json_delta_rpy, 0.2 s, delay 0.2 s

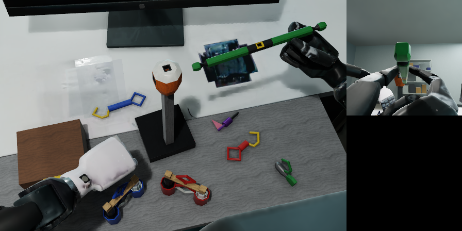R 535 -244 305, -9 79 61, 99 11 1, 13, tips 3 92 172, 5 131 183, -7 91 119, -27 92 121, -46 95 119. L 407 128 109, 24 -11 -97, 31 -93 18, 0, tips 14 113 161, 16 140 167, 22 103 108, 41 105 108, 58 110 104. Camera 107 80 868, 47 -10 -88, -20 -98 0

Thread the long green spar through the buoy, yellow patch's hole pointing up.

{"right": {"position": {"x": -1.5, "y": 4.9, "z": -1.3}, "rotation": {"roll": -0.6, "pitch": -0.3, "yaw": 0.4}, "grip": 0.02}}
